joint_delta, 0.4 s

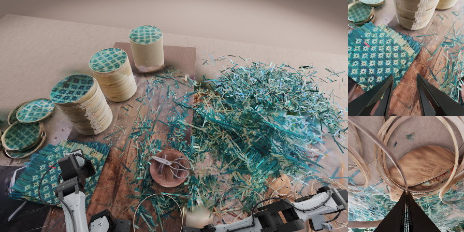R joints -69 136 125 -74 -2 93, 181 -678 134, 7 -6 -100, -32 94 -8, 4. L joints 32 52 50 -49 0 0, 218 367 256, 54 33 -78, 53 -85 1, 47. Camera -28 -87 1111, 56 6 -82, 11 -99 0

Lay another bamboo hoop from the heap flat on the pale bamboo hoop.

R500488515459503503496 L500500500500500500499
